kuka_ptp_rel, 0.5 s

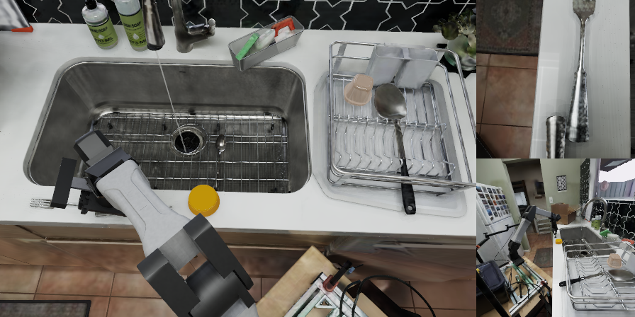R joints -1 134 110 -46 -24 -45, 506 30 269, 32 40 -86, 75 -66 -3, 8. Camera 150 0 1001, 33 -31 -89, -69 -73 0

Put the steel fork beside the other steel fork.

PTP_REL {A1 -0.05, A2 0.66, A3 -1.40, A4 2.05, A5 -0.10, A6 -0.39}
GRIP(3.0)
